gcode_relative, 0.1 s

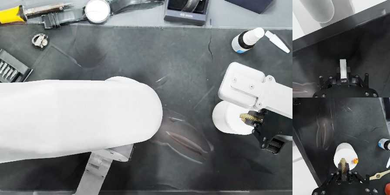R 292 -198 150, 6 25 -97, 93 -36 -3, 7. L 245 38 36, -22 8 -97, 36 93 -1, 12. Camera 297 18 726, 6 -8 -100, -3 -100 8

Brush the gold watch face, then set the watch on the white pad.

T1 G91 G1 X-0.5 Y-1.0 Z-0.5 A-0.1 B-0.3 C-0.1 S0.0
T2 G91 G1 X-0.2 Y0.9 Z-1.5 A0.3 B0.1 C0.4 S0.0
